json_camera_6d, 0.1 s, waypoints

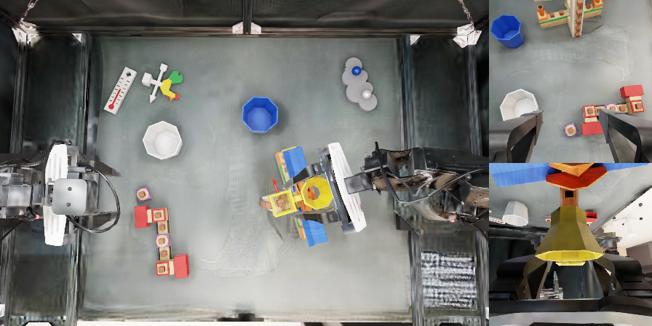R 91 68 609, -74 28 62, 27 96 -11, 44. L -231 54 588, 57 8 82, 0 100 -10, 58. Camera 864, 1 -10 -100
{"right": {"position": [0.091, 0.068, 0.609], "rotation": [0.620, -0.087, 0.780, 0.271, 0.957, -0.108], "gripper": 0.044}, "left": {"position": [-0.231, 0.054, 0.588], "rotation": [0.823, -0.056, -0.565, 0.000, 0.995, -0.098], "gripper": 0.058}}

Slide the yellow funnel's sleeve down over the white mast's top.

{"right": {"position": [0.091, 0.067, 0.608], "rotation": [0.618, -0.089, 0.781, 0.270, 0.957, -0.105], "gripper": 0.026}, "left": {"position": [-0.231, 0.054, 0.589], "rotation": [0.823, -0.054, -0.565, -0.001, 0.995, -0.097], "gripper": 0.059}}
